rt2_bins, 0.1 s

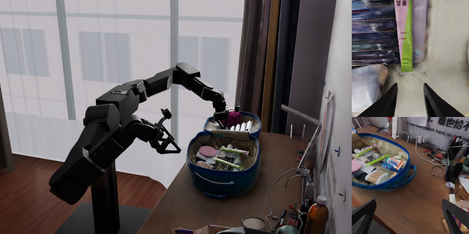R 472 -352 269, 74 40 -54, 48 -88 1, 99. L 578 323 96, 25 -3 -97, -4 -100 2, 38. Base. Camera 783 -1545 827, -23 91 -34, 97 25 0

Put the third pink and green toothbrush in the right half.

0 128 128 128 128 128 128 3 128 128 126 128 128 128 156 128 128 128
